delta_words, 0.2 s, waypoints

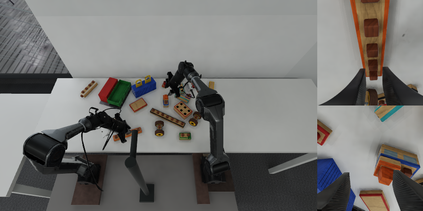R 64 800 628, -33 94 9, 31 20 -93, 51. L -159 833 381, 44 88 18, -34 -2 94, 18. Camera 889, 0 84 54, 100 0 0

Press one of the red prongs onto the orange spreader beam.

R left 4 up 27 away 33 tipaway 1 cw 12 tipleft 8 open 1 L right 0 close 1
